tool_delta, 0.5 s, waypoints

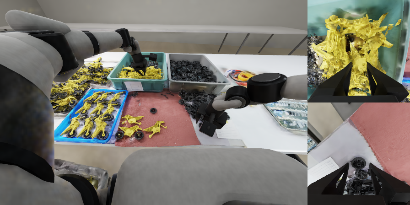R 239 383 232, 0 100 0, -82 0 57, 55. L -60 303 562, 27 96 11, -9 14 -99, 38. Base. Camera 394, 1 72 70, 100 -1 0

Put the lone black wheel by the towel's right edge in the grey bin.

R500498500500500500465 L499501504500500501522 B500500500
